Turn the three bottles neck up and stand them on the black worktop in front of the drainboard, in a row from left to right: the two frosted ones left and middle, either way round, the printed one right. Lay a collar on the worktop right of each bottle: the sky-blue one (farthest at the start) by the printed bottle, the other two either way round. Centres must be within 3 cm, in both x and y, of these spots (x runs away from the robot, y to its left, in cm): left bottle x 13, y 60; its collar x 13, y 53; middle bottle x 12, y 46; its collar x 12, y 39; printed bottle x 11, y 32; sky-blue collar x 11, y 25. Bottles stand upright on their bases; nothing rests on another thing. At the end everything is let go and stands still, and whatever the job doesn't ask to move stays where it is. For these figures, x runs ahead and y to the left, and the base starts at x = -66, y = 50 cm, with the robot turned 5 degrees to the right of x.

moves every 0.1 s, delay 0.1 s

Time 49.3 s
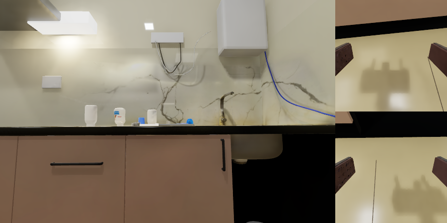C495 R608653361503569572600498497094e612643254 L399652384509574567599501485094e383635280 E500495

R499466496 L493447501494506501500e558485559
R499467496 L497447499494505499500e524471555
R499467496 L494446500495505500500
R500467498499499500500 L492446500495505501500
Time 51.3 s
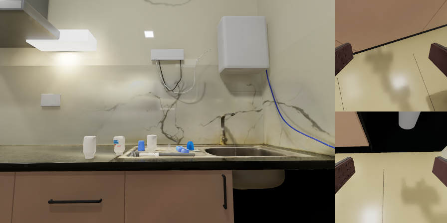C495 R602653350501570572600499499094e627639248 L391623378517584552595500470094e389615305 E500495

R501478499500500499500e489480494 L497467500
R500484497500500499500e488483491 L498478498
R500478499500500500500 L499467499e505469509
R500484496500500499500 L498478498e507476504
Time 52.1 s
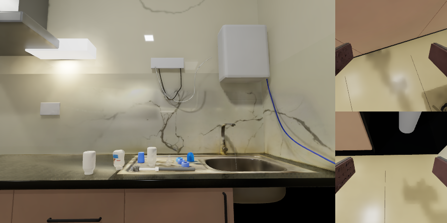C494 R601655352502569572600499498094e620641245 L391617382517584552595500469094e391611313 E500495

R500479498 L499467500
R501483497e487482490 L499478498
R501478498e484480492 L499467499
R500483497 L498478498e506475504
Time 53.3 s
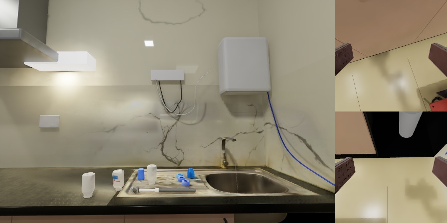C495 R596661345501569572600498500094e606644233 L388608377516584552596500471094e390604313 E500495

R500480498 L499467500
R500484497 L499478499
R500479498e485478493 L498467500
R501483497e483480492 L498478498e504475503
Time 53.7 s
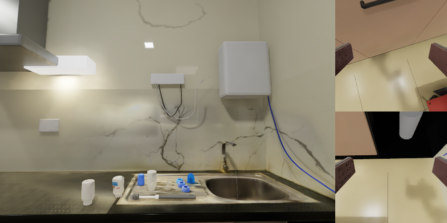C495 R596662344501569573600498500094e602644230 L389605377516584552596500471094e391601315 E500495

R500479498501500500500 L499466499e504466506
R500484497500500499500 L499478498
R501480498500500500500e482478494 L499467500
R501483497500501499500e480479494 L499478499
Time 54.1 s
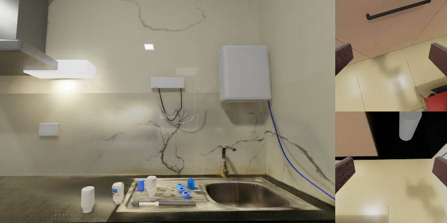C495 R594664347501569573600498500094e596644232 L387602381516584552596500471094e390598320 E500495

R500480497501500500500 L498467499
R500484497500500499500 L498478498
R501480498501500500500e478477496 L499467500
R500483498500500499500e477478496 L499478499
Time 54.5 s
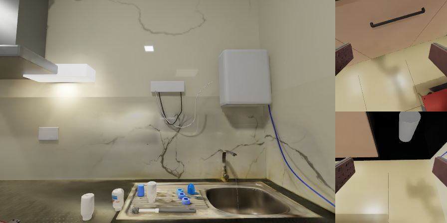C495 R595663342502568573600498499094e592641225 L389595379517584552595500470094e392593320 E500495

R500480497500500500500 L499470513504499499500
R501483497500500500500 L499481511503499499500
R501480498e481476496 L499473516505498499500
R500484498e482478498 L498481512503499499500
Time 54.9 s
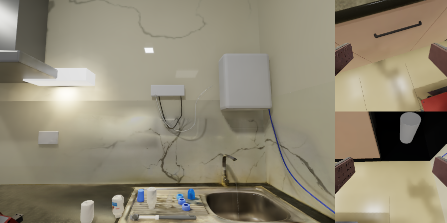C495 R593665340502569573600498499094e585641223 L388593384517580558596501472094e391593319 E500495

R499480497501500500500 L498472517505498499500
R501484497500500499500 L499481512503499499500
R500480498500500499500e484475497 L499473516504498498500
R501484497500500499500e487478498 L499482512503499499500
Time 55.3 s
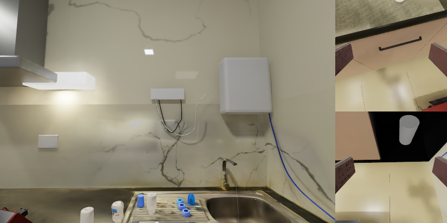C494 R593670339502568573600498499094e581644221 L389596390517576563597501474094e391598319 E500495

R500480497501500500500 L498474516505498499500e495481498
R501483497499500499500 L498482512503499499500
R500480498500500500500e483474499 L498473517505498498500
R501484498500500500500 L499481512503498499500
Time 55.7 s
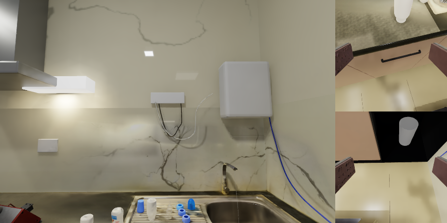C494 R591665339501568573600498500094e576637221 L387587398516570569597501477094e390593319 E500495

R500480497501501500500 L499473517505498499500
R501484497499500499500 L498482512503499499500
R500480497500500499500 L498473517505498498500
R501484499 L499482512503499499500
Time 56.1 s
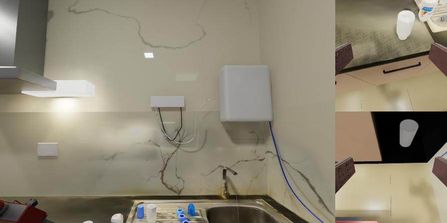C494 R590669339503568573600498498094e570639220 L387588406516565575598501479094e390598320 E500495

R502494499e495492500 L499493503
R502499500e495498503 L498502499
R502499500 L498502500
R503498501 L498502500
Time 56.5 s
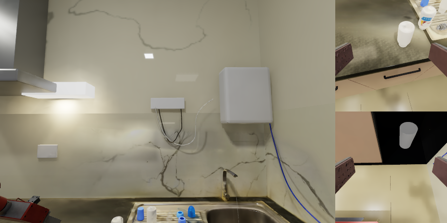C495 R590667338502567574600498499094e570636219 L388586406515564576598501479094e392595320 E500495

R503499501 L499502499
hold
hold
hold
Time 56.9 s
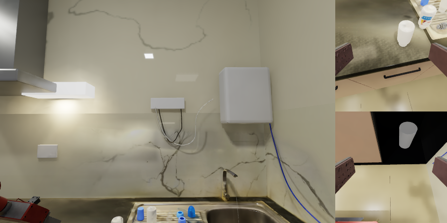C495 R591667338502567574600498499094e570636219 L388586406516564575598501479094e392595320 E505501

E614697
E614697
E572654
E519584
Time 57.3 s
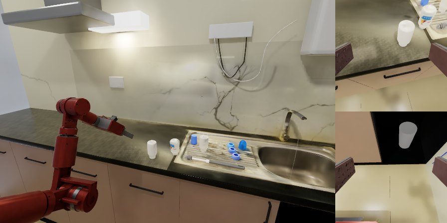C518 R616666297526567569594498467094e558634191 L446584426539564566586501449094e421593343 E520522

E501523
hold
hold
B503500495
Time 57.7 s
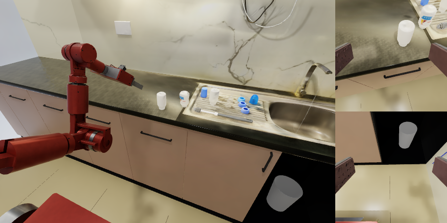C534 R619662288531567567592498460094e554631187 L458580429543564564582501443094e429590349 E523534

B507500489
B510500484
B511499481
B512499480
B512499479
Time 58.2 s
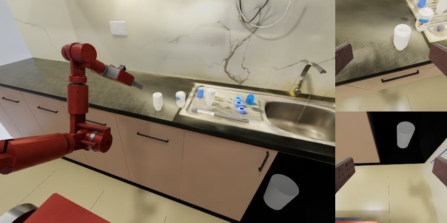C534 R624665291531567567591498460094e558634190 L464584433544564563582501442094e433593353 E523534

B512499479
B512499479
B512499480
B512499480
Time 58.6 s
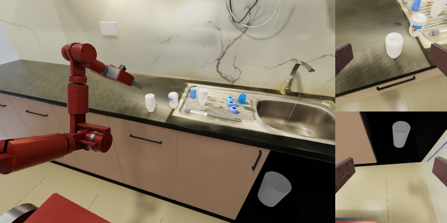C534 R623662289530567567592498461094e559630187 L462580429543564564583501444094e432590348 E523534

B512499480
B512499479
B512499479
B512499479
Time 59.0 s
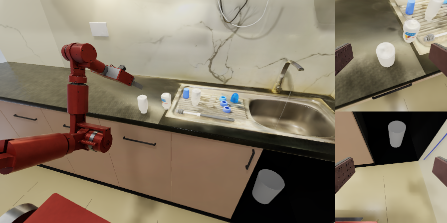C533 R623661288530567567592498461094e558630186 L461580429543564564582501443094e432589348 E523534

B512499480
B512499480
B512499479
B512499479
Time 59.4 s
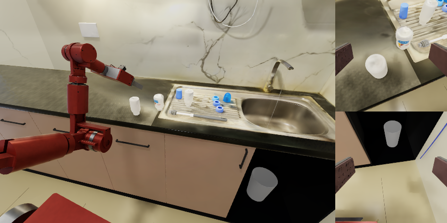C534 R620661290531567567591498460094e555630188 L460579432544564563582501443094e430589351 E523534

B512499479
B512499479
B512499480
B512499480
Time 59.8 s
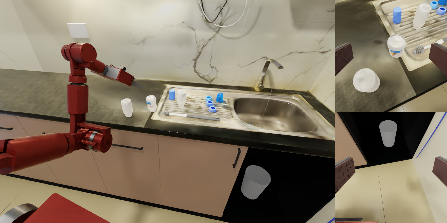C534 R621664285532567567591498459094e555633184 L462582428544564563582501442094e431592347 E523534

B512499480
B512499480
B512499479
B512499479
